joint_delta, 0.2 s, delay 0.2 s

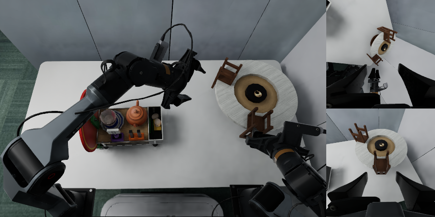R joints 38 35 -30 -39 64 59, 186 -324 228, 68 -15 -71, -21 -98 1, 75. L joints -42 100 -100 -24 52 -83, 304 -84 337, 23 -69 -68, 64 -41 64, 82. Camera 2 12 837, 41 -2 -91, -1 -100 1

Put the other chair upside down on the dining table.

R503497496502506502501 L500500500500500500501
